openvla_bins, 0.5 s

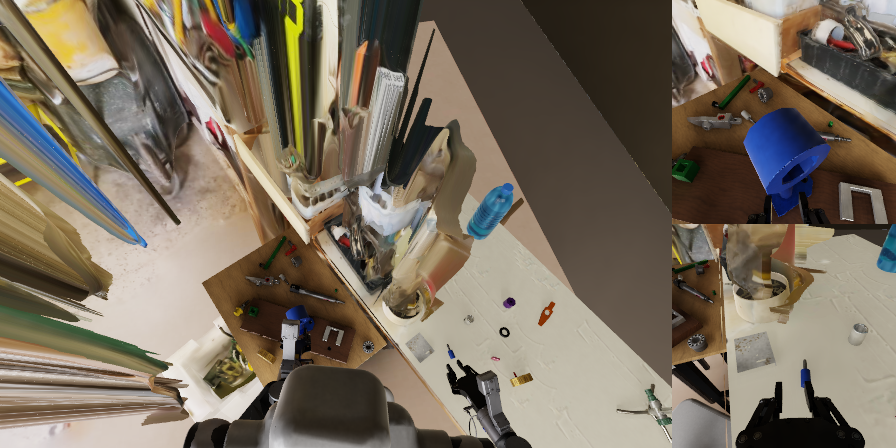R 336 403 1101, -31 -49 81, 94 -26 20, 25. L -113 325 1170, 5 -37 93, 100 6 -2, 32. Camera 1202, 1 -47 -88

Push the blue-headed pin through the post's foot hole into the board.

134 129 130 129 130 126 91 128 128 128 128 128 128 116
